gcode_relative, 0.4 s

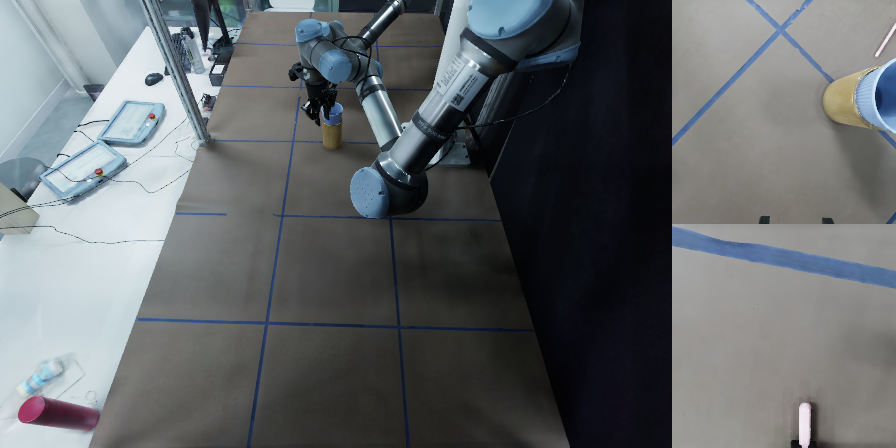R 476 -280 15, -3 22 -97, -99 -16 0, 6. L 460 158 254, -7 -6 -100, -74 -67 9, 37. Camera 393 1141 1032, 1 -57 -82, -100 -2 0

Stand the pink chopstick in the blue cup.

T1 G91 G1 X-1.9 Y10.8 Z84.4 A-7.4 B-1.0 C0.0 S0.0
T2 G91 G1 X15.8 Y108.6 Z4.7 A1.1 B-1.3 C3.7 S36.2
